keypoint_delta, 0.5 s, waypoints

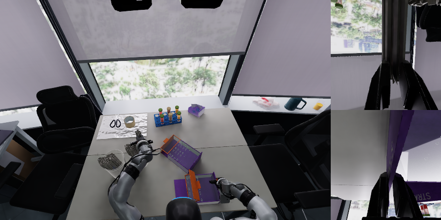R 271 942 315, -3 89 46, -100 -1 -6, 5. L -167 709 485, -35 37 86, -93 0 -37, 8. Camera 1020, -2 72 69, 100 3 0

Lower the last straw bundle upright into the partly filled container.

R500500500495500500504500500 L495556503513504504499503498
